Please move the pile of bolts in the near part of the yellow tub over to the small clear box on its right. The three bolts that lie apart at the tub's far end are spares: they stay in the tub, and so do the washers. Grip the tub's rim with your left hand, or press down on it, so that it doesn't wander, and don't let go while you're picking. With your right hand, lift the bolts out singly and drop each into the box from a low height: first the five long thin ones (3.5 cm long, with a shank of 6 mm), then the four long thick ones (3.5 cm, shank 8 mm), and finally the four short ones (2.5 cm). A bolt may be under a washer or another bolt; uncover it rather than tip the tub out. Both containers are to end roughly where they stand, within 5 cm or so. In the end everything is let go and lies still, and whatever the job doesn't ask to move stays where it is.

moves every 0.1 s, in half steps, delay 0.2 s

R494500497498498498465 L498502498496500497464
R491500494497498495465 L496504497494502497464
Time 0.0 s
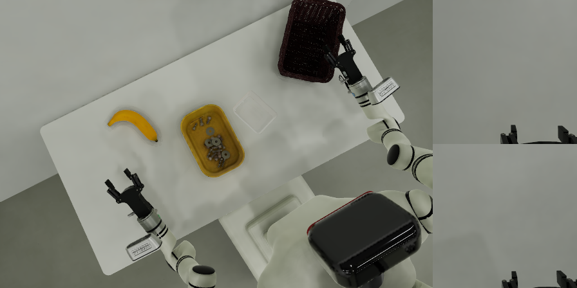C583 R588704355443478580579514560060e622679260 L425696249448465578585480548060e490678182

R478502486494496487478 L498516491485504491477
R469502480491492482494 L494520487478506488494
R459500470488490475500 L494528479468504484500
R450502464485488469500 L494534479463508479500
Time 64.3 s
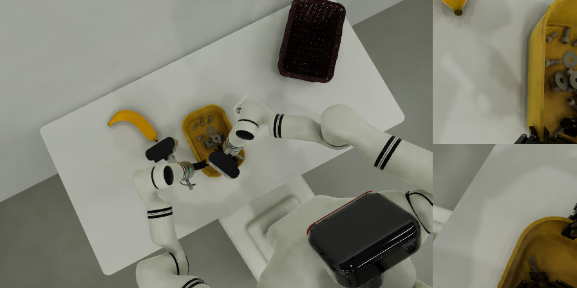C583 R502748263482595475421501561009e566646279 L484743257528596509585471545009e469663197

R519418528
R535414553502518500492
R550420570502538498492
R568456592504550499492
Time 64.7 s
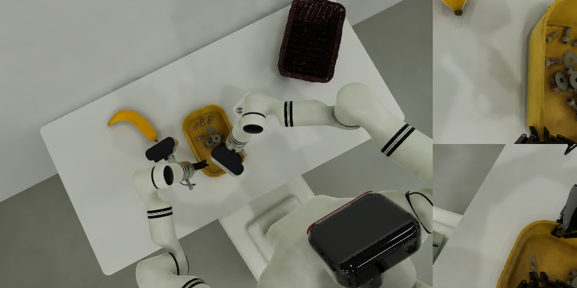C583 R506734267480595475425501566009e573640289 L484743257528596509585471545009e469663197

R575486599504554499492
R585502603503556496492
R581500601502558498492
R580516596502558498492
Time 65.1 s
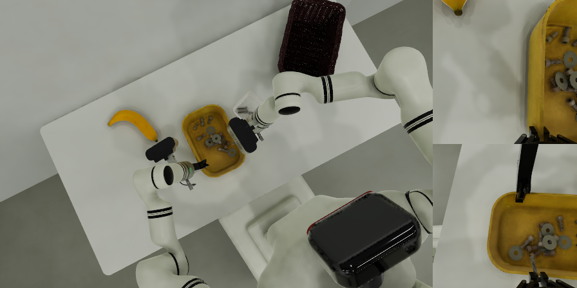C583 R520728287474596486457501590009e591634301 L484743257528596509585471545009e469663197

R577532592503556496492
R552560559501536496492
R524580525500516498492e513560484
R508566501500508500492e503554482
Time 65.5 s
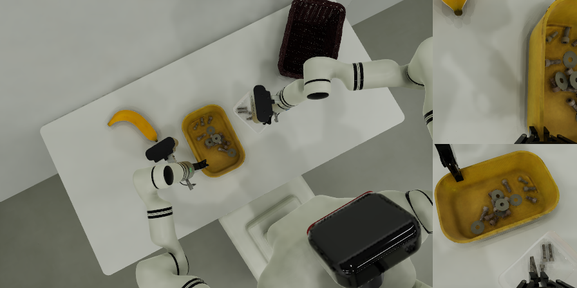C583 R534735305472596498493500600009e604635304 L484743257528596509585471545009e469663197

R505544497
R500520500500500500514
R502508498498500500508
R500500498500500500505
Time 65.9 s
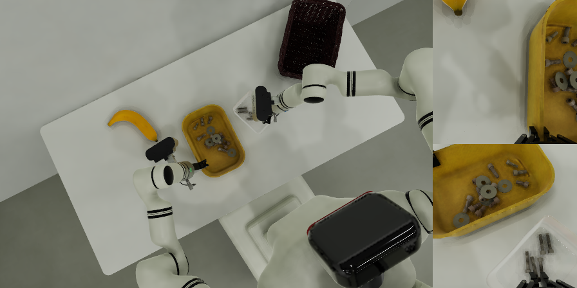C583 R535745305472596499496500600014e605642302 L484743257528596509585471545009e469663197

hold
hold
hold
hold
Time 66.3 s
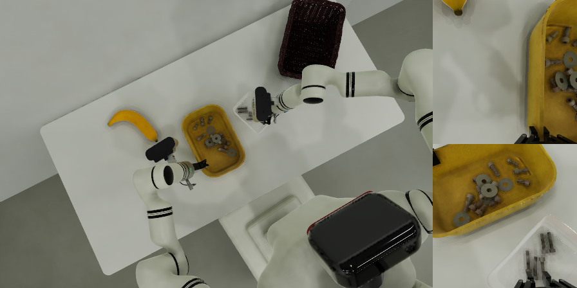C583 R535745305472596499496500600017e605642302 L484743257528596509585471545009e469663197

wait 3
R500472500500500500510
R500442500500500500510
R476426477503508505506
R456426453505514507500
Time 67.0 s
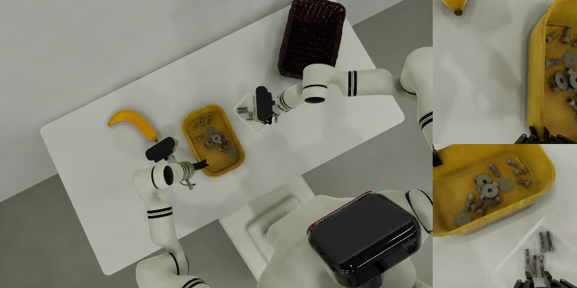C583 R534737304472596500499500600026e603639303 L484743257528596509585471545009e469663197

R434456427509512508494
R426486419511516508494
R425500403508512510500e421554463
R424500406508514510500e418560450
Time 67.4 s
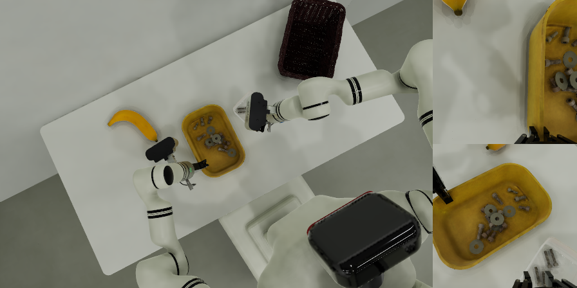C583 R521730290467594510514494599021e594639300 L484743257528596509585471545009e469663197

R423514412507518507500
R419526420509516508500
R437552458505510505500
R456570488
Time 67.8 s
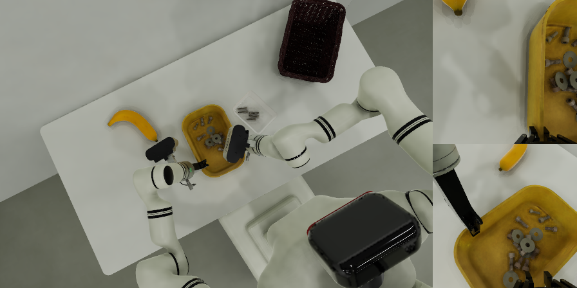C583 R506734274464591519527491596021e580648290 L484743257528596509585471545009e469663197

R476556508
R487536502
R494518501
R500506500
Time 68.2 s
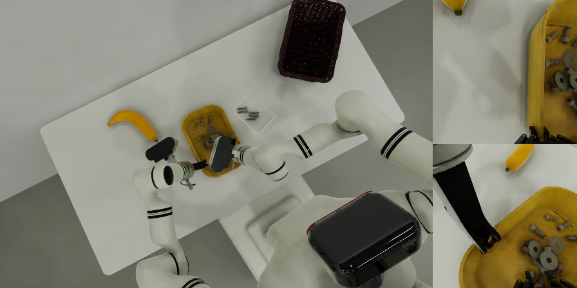C583 R500743275463591520527490596021e574653284 L484743257528596509585471545009e469663197

hold
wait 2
R501506494
R501512492502500500500
R501510494
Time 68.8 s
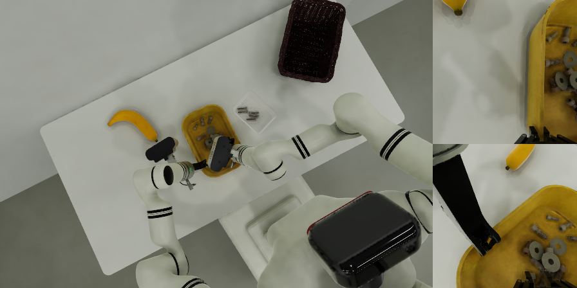C583 R500744274463591520527490596021e574653282 L484743257528596509585471545009e469663197

R498510498
R495512503e488490500
R496514501e488488500
R493510505
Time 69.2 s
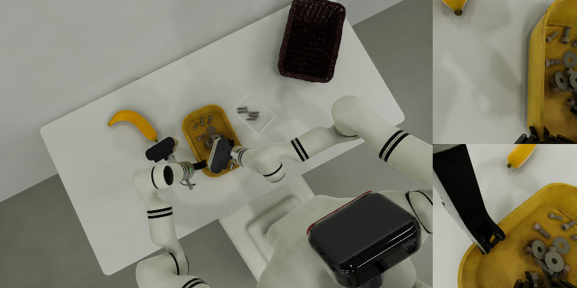C583 R500747274463591520528490596021e573654282 L484743257528596509585471545009e469663197

R498508502
R498508500
R498510500
R498508500
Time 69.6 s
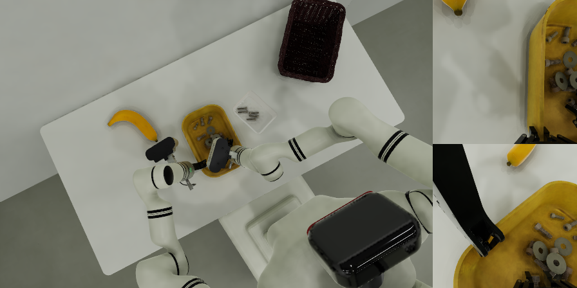C583 R499748275463591521527489596021e572653281 L484743257528596509585471545009e469663197

R500506498
R500506500498502500486e492492499
R498506500498502500486e492492499
R497502504502500500493
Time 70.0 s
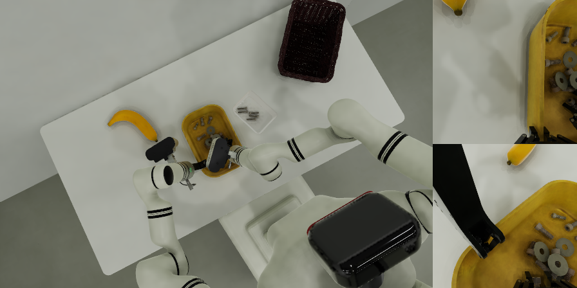C583 R499750275464591520528490595013e571653280 L484743257528596509585471545009e469663197

hold
hold
hold
hold
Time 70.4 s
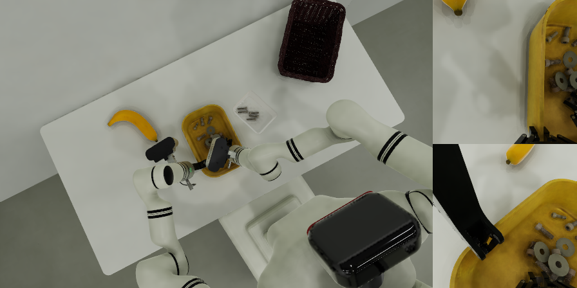C583 R499750275463591521528489595012e571652280 L484743257528596509585471545009e469663197

R505492497
R507482493
R515462495
R520444493
R526432493
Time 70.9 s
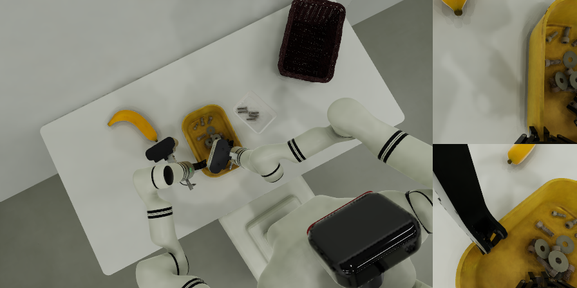C583 R501745273464591521528490595012e572650283 L484743257528596509585471545009e469663197

R532428490
R526446493
R514466499
R506484501
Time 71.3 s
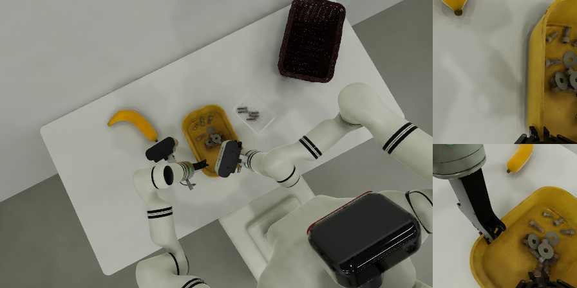C583 R507733271463591521528489595012e574646288 L484743257528596509585471545009e469663197

R500494502
hold
hold
R506498511498500500490
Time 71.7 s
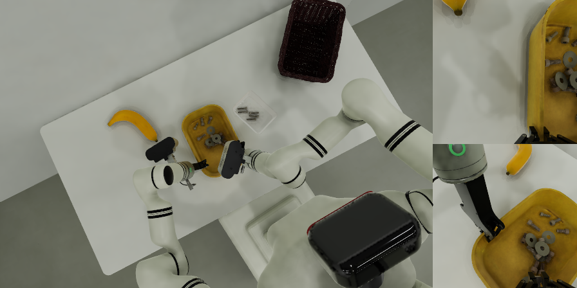C583 R508732271463591521528489595012e575644290 L484743257528596509585471545009e469663197

R514496523
R534496547494502497490
R548496560491502494490
R558494580491504492490
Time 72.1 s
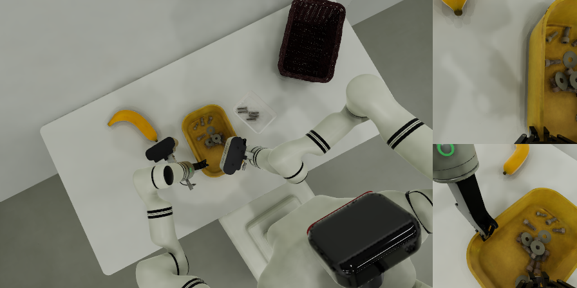C583 R512731277465592518527491596012e581642294 L484743257528596509585471545009e469663197

R562492583491504494490
R565492589491504494490e587486535
R565494587491504494490e583490524
R560518580489508494490
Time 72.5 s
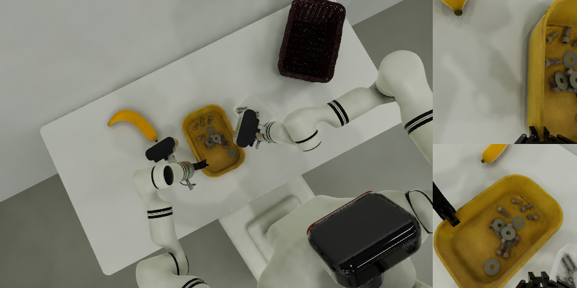C583 R525729294470594512526496597012e595638302 L484743257528596509585471545009e469663197

R556538573489506494490
R535560543494506497490
R515574519
R503558496
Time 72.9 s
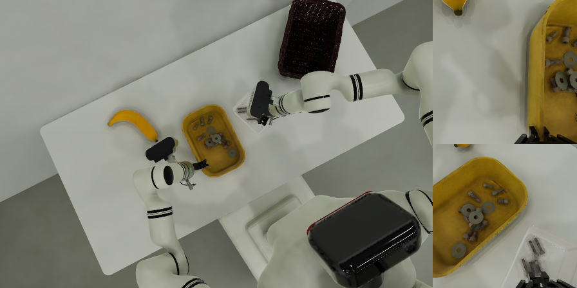C583 R533736306473596509529499596012e604639303 L484743257528596509585471545009e469663197

R502536498
R500516500498500500514e499520492
R502506498498500498509e501514494
R500502500500502500506
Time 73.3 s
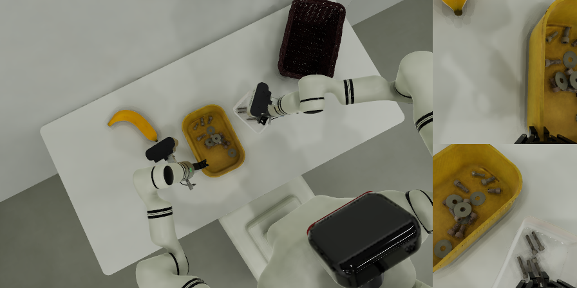C583 R534745306473596508528500596017e604644301 L484743257528596509585471545009e469663197

hold
hold
hold
hold
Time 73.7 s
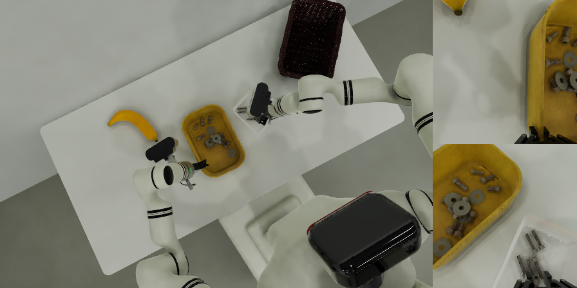C583 R534745306474596508529500596020e604644301 L484743257528596509585471545009e469663197

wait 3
R498468500500500500507
R498436500500498500507
R462422487505480507505
R433426469510464512500
R403456451513456517495
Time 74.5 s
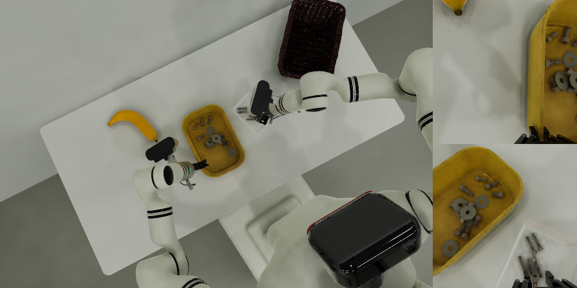C583 R529733303470595507520499598026e602642302 L484743257528596509585471545009e469663197

R392486447513452517495e448526482
R387500440513452517500e442536473
R385500440511456518500
R386514444513452519500
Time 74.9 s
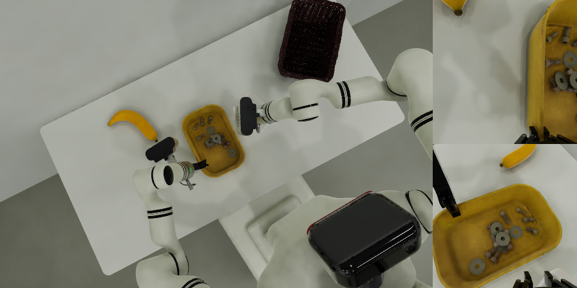C583 R510730294458591504490490599023e594642300 L484743257528596509585471545009e469663197

R391530449513452517500
R416552468506472509500
R434566482501490504500
R461556493
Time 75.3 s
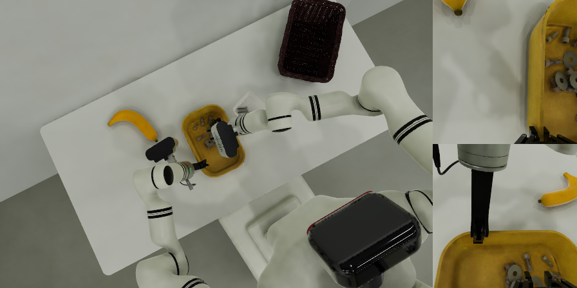C583 R488736284447585497461479590022e582648292 L484743257528596509585471545009e469663197

R475534491
R488514498
R496502497
hold
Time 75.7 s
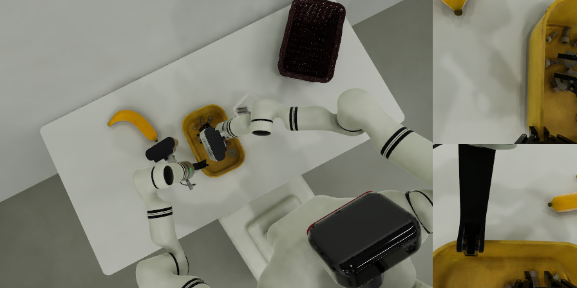C583 R482744283447585496460479589022e574652284 L484743257528596509585471545009e469663197

hold
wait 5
R496506499
R494510501
R493512497
